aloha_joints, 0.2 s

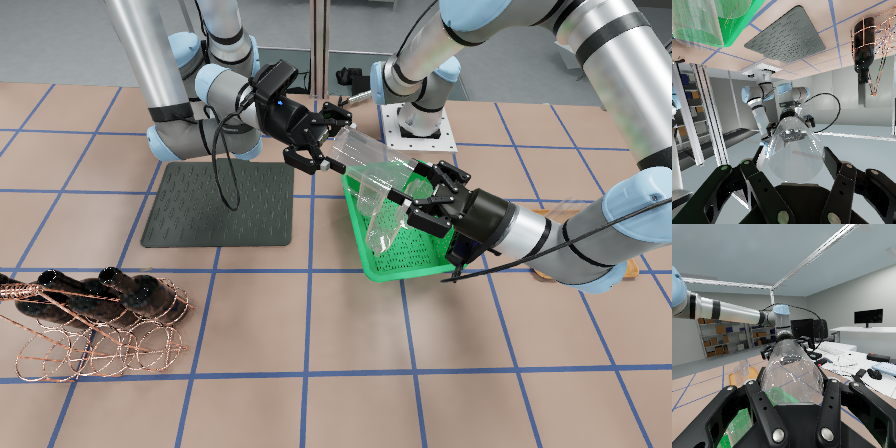R joints 104 -68 125 -237 -46 3, 474 79 354, 52 85 -1, 85 -52 -9, 74. L joints -78 -126 -65 -167 43 8, 518 152 348, -52 -85 1, 84 -52 16, 87. Camera 819 22 710, -50 6 -86, 2 100 6
[-1.356, -2.204, -1.134, -2.911, 0.758, 0.133, 0.99, 1.819, -1.189, 2.184, -4.129, -0.807, 0.045, 0.84]

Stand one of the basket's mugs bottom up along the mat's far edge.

[-1.325, -2.220, -1.085, -2.898, 0.784, 0.117, 1.00, 1.754, -1.256, 2.266, -4.113, -0.742, 0.034, 0.38]
